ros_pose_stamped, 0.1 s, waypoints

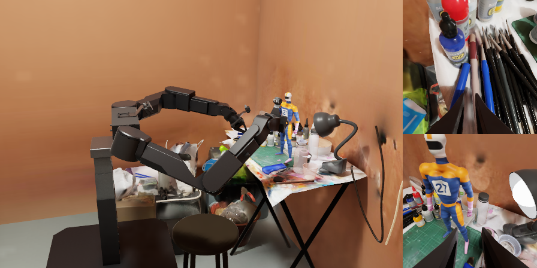R 779 -169 218, 78 58 -23, 60 -80 1, 30. L 749 254 31, 67 -15 -73, -22 -98 0, 14. Base. Camera 85 -1721 771, 19 92 -34, 98 -21 0
right_pose: {position: {x: 0.7795, y: -0.1691, z: 0.2181}, orientation: {x: -0.744, y: -0.249, z: -0.590, w: 0.192}}
right_gripper: {position: 0.0303}
left_pose: {position: {x: 0.7487, y: 0.2543, z: 0.0308}, orientation: {x: 0.925, y: -0.103, z: 0.365, w: 0.042}}
left_gripper: {position: 0.0139}
base: {forward: 0.0000, left: 0.0000, turn_left: 0.000}

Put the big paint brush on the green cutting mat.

right_pose: {position: {x: 0.7795, y: -0.1686, z: 0.2184}, orientation: {x: -0.744, y: -0.249, z: -0.590, w: 0.192}}
right_gripper: {position: 0.0319}
left_pose: {position: {x: 0.7505, y: 0.2447, z: 0.0317}, orientation: {x: 0.924, y: -0.103, z: 0.365, w: 0.042}}
left_gripper: {position: 0.0137}
